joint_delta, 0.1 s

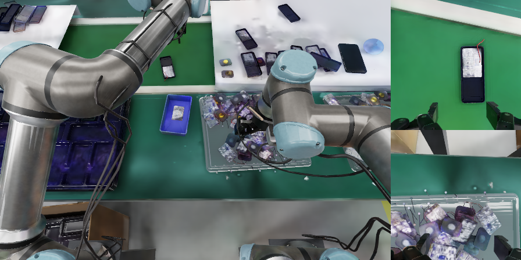R joints 87 -103 130 -117 -90 -3, 360 -192 136, 0 0 -100, 0 100 0, 87. L joints 67 -36 42 -96 -90 -36, 819 100 102, -1 0 -100, -22 98 0, 69. Camera 69 -7 756, 46 1 -89, -1 -100 -1

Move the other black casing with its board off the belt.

R500500500500500500501 L525515527458501525501
